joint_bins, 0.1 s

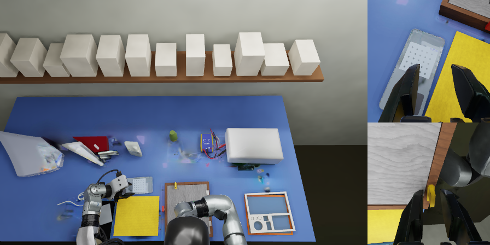R joints -86 -6 67 -12 -71 -88 36, 83 56 40, -18 17 -97, -96 -25 14, 19. L joints -21 82 -11 15 -38 9 -75, 255 253 76, 24 -65 -72, -91 -41 7, 37. Camera 49 15 1095, 46 2 -89, 4 -100 -1

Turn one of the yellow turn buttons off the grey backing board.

119 124 127 126 141 131 130 61 128 128 127 129 128 128 127 112
